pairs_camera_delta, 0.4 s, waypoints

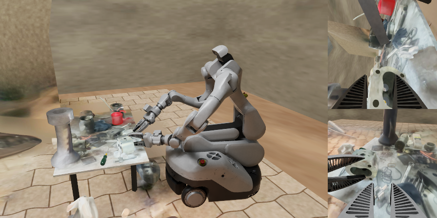R -204 164 1803, -66 70 -26, -59 -28 76, 41. L -226 213 1706, -91 4 41, 23 88 42, 64. Base. Camera 863, 0 -94 -34

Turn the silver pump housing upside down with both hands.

R: position x=+1 y=+1 z=+0 rotation rx=-0.1 ry=+0.0 rz=-0.2 grip=+1 | L: position x=+38 y=-20 z=-8 rotation rx=-4.1 ry=+13.8 rz=+3.2 grip=-17 | base forward=+0 left=+0 turn_left=+0.0
